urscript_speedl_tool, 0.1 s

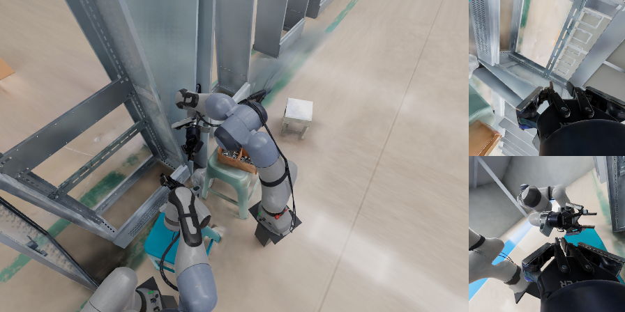R -216 931 586, -1 17 -99, -84 53 10, 13. L -341 979 510, -65 23 72, -47 -87 -14, 41. Camera 1208, 0 84 54, 100 0 0

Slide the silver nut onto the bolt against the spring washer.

speedl(in_tool([-0.005, -0.001, -0.001, 0.00, 0.00, 0.00]), a=5) # right
rq_move(255) # right
speedl(in_tool([-0.099, -0.055, -0.088, 0.13, -0.24, -0.06]), a=5) # left
rq_move(137) # left
